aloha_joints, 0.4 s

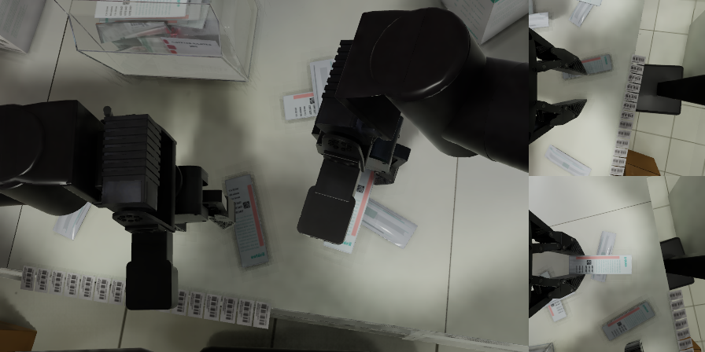R joints 54 -131 -46 -117 -3 -14 63, 370 -178 55, 0 0 -100, 28 96 0, 36. L joints -86 36 -92 -126 -10 4 -88, 301 27 50, 0 -1 -100, -7 100 -1, 49. Camera 155 -198 856, 24 17 -95, 5 -98 -17
[-1.499, 0.635, -1.614, -2.199, -0.173, 0.069, -1.536, 0.48, 0.946, -2.288, -0.802, -2.050, -0.050, -0.244, 1.105, 0.35]

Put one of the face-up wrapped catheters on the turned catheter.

[-1.568, 0.913, -1.624, -1.979, -0.172, -0.716, -1.463, 0.48, 1.072, -2.666, -0.976, -1.797, -0.055, -0.452, 1.075, 0.24]
